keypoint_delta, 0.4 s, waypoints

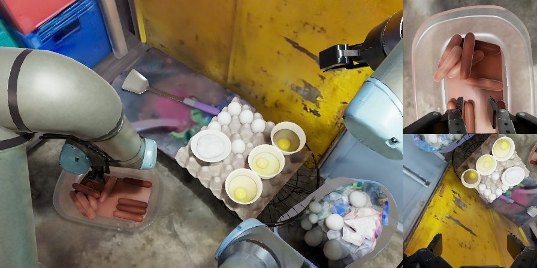R 263 505 400, -1 88 48, -100 2 -7, 87. L -296 1101 426, -7 98 -21, 25 22 94, 36. Camera 1232, 1 89 46, 100 -1 0

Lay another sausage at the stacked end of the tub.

L462554466512499520493507515
